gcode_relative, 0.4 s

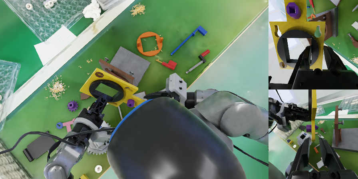R 122 -67 180, 69 67 -27, 55 -73 -40, 21. L 215 23 179, 34 -79 -52, 15 59 -79, 28. Camera 91 14 765, 14 -13 -98, -69 -72 0

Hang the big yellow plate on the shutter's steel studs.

T1 G91 G1 X0.0 Y0.0 Z0.0 A-0.1 B0.0 C0.1 S19.5
T2 G91 G1 X-0.4 Y0.0 Z-0.3 A0.0 B0.0 C0.0 S0.0
